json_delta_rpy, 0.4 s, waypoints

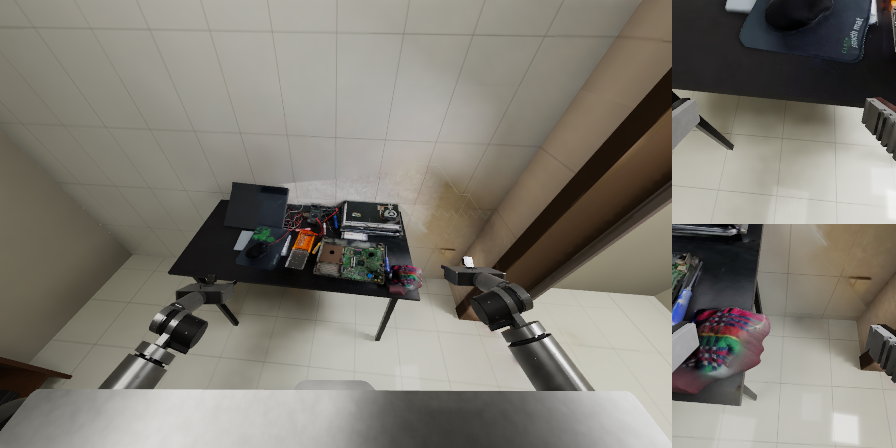R 537 -447 236, 74 -5 -67, -5 -100 2, 78. L 509 425 166, 74 1 -67, 1 -100 0, 78. Base. Camera 80 1 903, 72 0 -70, 0 -100 1

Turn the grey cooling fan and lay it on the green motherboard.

{"right": {"position": {"x": 0.1, "y": 0.1, "z": 0.1}, "rotation": {"roll": 0.0, "pitch": 0.0, "yaw": 0.1}}, "base": {"forward": 20.1, "left": 2.7, "turn_left": -0.1}}
